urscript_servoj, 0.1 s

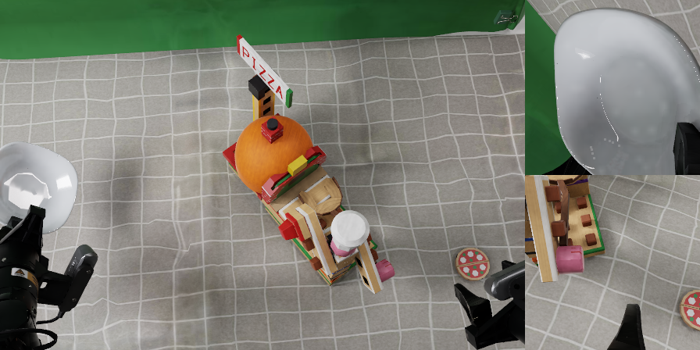R joints -7 48 -31 31 39 -43, 242 -250 169, 66 24 -71, 34 -94 0, 64. L joints 2 79 -37 90 12 35, 369 356 129, 76 24 -60, -62 54 -57, 3. Camera 94 41 929, 38 -3 -92, -7 -100 0
servoj([-0.1174, 0.8412, -0.5468, 0.5368, 0.6807, -0.7563]) # right
rq_move(93) # right
servoj([0.0285, 1.3748, -0.6447, 1.5722, 0.2074, 0.6116]) # left
rq_move(247) # left

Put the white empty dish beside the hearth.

servoj([-0.1176, 0.8398, -0.5540, 0.5371, 0.6890, -0.7561]) # right
rq_move(92) # right
servoj([-0.0420, 1.3541, -0.6044, 1.5468, 0.1477, 0.6354]) # left
rq_move(255) # left
